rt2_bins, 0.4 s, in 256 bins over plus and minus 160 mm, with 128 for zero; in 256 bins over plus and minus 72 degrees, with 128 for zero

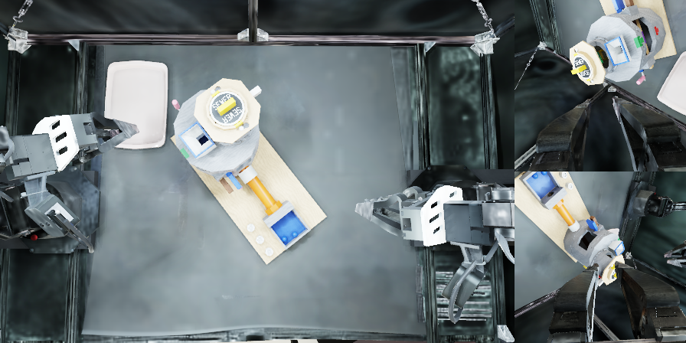R 3 -164 352, 1 68 -73, -18 72 67, 18. L 113 190 354, 24 -64 -73, -10 74 -67, 24. Camera 7 6 846, 10 -2 -99, 0 -100 2

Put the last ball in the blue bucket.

1 128 128 128 128 128 128 180 128 128 128 128 128 128 153
